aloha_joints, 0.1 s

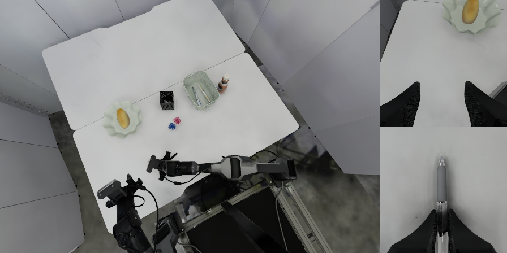R joints 64 155 -136 -6 55 16, 275 229 13, 23 30 -92, 77 -64 -1, 10. L joints 14 56 -39 -4 35 6, 265 367 221, 64 12 -76, 19 -98 0, 50. Camera 204 111 924, 21 -12 -97, -43 -90 2
[0.240, 0.970, -0.677, -0.074, 0.612, 0.106, 0.51, 1.117, 2.701, -2.373, -0.102, 0.956, 0.287, 0.10]

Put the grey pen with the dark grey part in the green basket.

[0.240, 0.970, -0.677, -0.074, 0.612, 0.106, 0.51, 1.115, 2.629, -2.325, -0.105, 0.965, 0.285, 0.00]
